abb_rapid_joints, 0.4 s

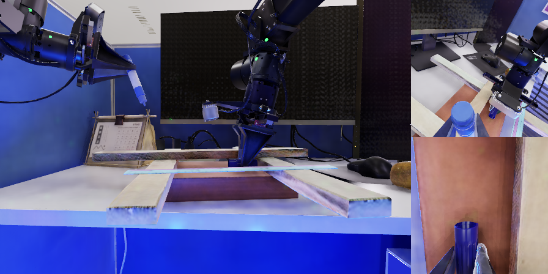R joints 23 127 111 -68 -14 -71, 407 -92 62, -3 26 -97, 100 6 -2, 18. L joints -3 98 63 20 60 -7, 441 131 235, 43 -89 -15, -81 -46 37, 15. Camera -24 -12 125, 100 -2 -5, -2 -100 0
T_ROB_R: MoveAbsJ [22.8,127.2,110.7,-67.9,-13.9,-70.9], vmax, fine, tool0;
T_ROB_R: g_MoveTo 17.9;
T_ROB_L: MoveAbsJ [-2.7,98.1,63.2,19.7,59.6,-7.2], vmax, fine, tool0;
T_ROB_L: g_MoveTo 15.5;

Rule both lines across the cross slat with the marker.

T_ROB_R: MoveAbsJ [22.9,127.0,109.7,-67.2,-13.4,-70.8], vmax, fine, tool0;
T_ROB_R: g_MoveTo 32.9;
T_ROB_L: MoveAbsJ [-2.7,98.1,63.2,19.6,59.7,-7.2], vmax, fine, tool0;
T_ROB_L: g_MoveTo 0.0;
